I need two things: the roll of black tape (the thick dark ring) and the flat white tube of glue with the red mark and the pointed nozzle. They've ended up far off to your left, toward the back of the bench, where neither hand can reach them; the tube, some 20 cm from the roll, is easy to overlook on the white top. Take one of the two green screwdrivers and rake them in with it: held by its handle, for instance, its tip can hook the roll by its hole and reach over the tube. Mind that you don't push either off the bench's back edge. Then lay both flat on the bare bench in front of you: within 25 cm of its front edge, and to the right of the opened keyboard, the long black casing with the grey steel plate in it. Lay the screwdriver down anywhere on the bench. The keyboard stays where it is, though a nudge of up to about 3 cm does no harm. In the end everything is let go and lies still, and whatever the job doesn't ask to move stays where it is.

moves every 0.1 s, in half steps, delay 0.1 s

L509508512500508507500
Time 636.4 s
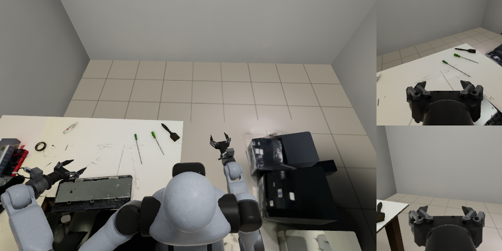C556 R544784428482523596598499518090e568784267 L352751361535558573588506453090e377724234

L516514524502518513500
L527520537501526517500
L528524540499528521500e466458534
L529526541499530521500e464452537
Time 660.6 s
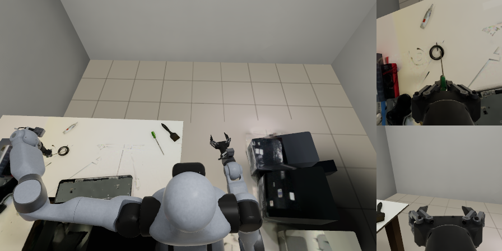C556 R544784428482523596598499518090e568784267 L291773380479596520595525481015e358686294

L566498479499496474490
L567498477499498474490
L563500477498498476490
L563502477498498476490
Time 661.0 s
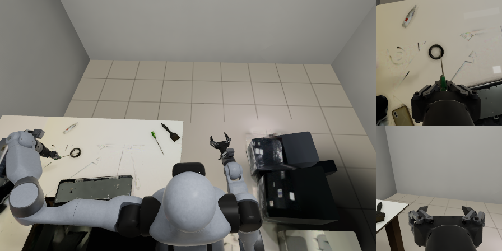C556 R544784428482523596598499518090e568784267 L306773376498598520598505483015e358683290

L564504475498502480490
L564504478499506486490
L569504481499510490490
L571504482500514493490e514448485
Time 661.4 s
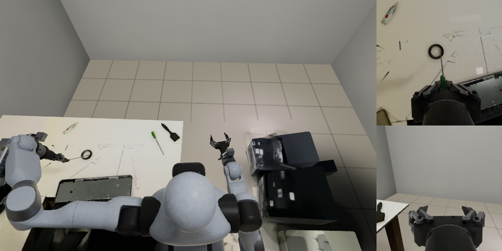C556 R544784428482523596598499518090e568784267 L320774372512597519598492481015e359679286

L570504483500516496490e518436490
L564506475497516501490
L571508479498516499490
L575504484499518497490
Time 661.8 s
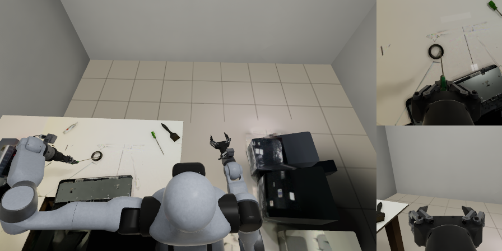C556 R544784428482523596598499518090e568784267 L333775370516597518595490470015e362670283

L574504485500518496490e523446504
L574504485500516496490e526440511
L565510476497516501490
L572510480499516497490
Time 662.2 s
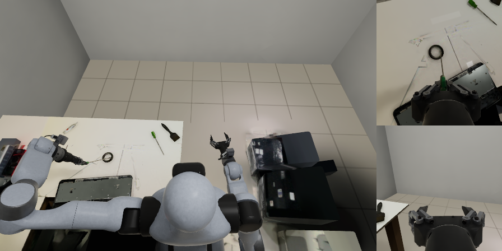C556 R544784428482523596598499518090e568784267 L348775368520596518590489459015e366661282

L574504485500516496490e518466506
L572504489499516497490e521460512
L569506485498518499490
L574506488499518497490
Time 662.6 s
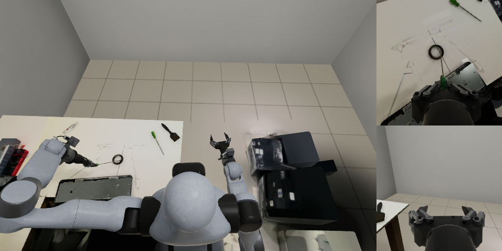C556 R544784428482523596598499518090e568784267 L362776366524596515585487449015e369655283

L572504492501516498490
L573502494502516497490e517474510
L573502487502518497490e520470514
L568504480498518499490
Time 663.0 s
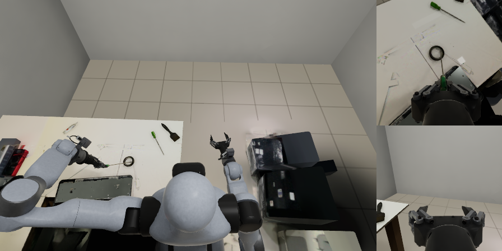C556 R544784428482523596598499518090e568784267 L377777365528595514578486439015e371652283

L568504471499516497490
L564504466501518498490
L558504453499518497490
L554504448499516497490
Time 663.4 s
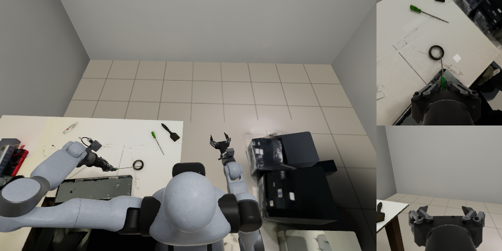C556 R544784428482523596598499518090e568784267 L391777360531595511569486429015e373649282

L546504450499514497490
L542504453499514497490
L530504464499510497490
L525502473498508499490
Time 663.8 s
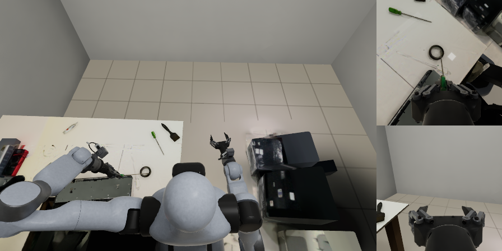C556 R544784428482523596598499518090e568784267 L400778351533594508561484423015e376646279

L507482488
L495462501
L487450513
L485446517
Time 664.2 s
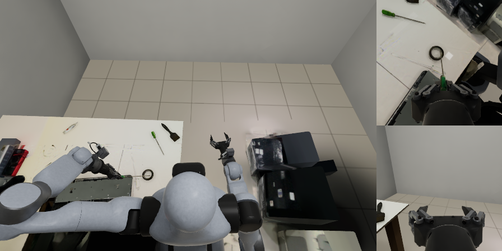C556 R544784428482523596598499518090e568784267 L402774349534594505559483421015e378643277

L488468512
L491490507
hold
hold
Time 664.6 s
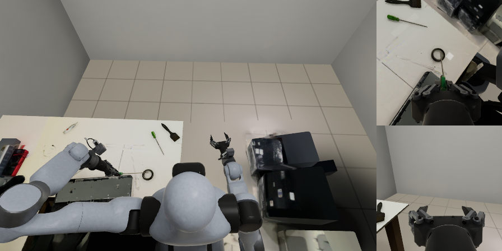C556 R544784428482523596598499518090e568784267 L400768351534594506559484421015e380641275

L484498504502496501490
L471498511503492502490
L455498517504488505490
L445498523503486506490
L435498527505484508490
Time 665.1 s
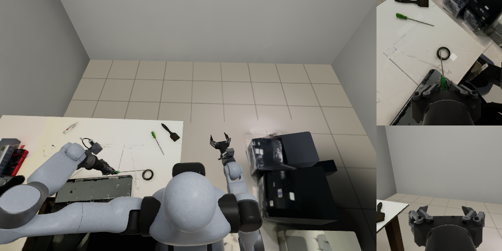C556 R544784428482523596598499518090e568784267 L394768353531594510564487424015e380641275

L433500528507482509490
L434500526507480509490
L433500528505482508490
L433502530505482508490
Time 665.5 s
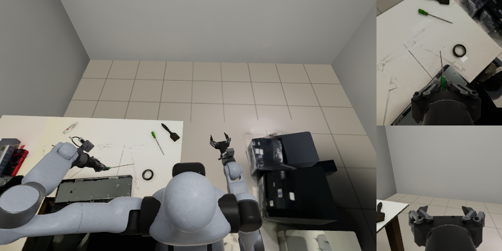C556 R544784428482523596598499518090e568784267 L380767359524595518573494432015e379642275

L432504532507480509490
L436504530507480509490
L436504530507480509490
L437504532507480509490
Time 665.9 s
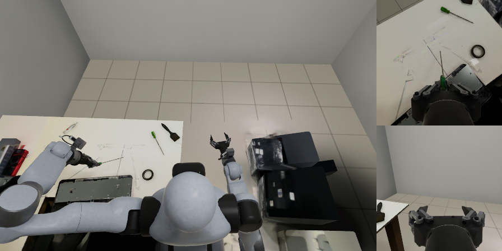C556 R544784428482523596598499518090e568784267 L367767366515596525582502443015e377644276

L437506532505480508490
L439506536507482509490e494504529
L439506541506482510490e497500533
L440508539506482510490
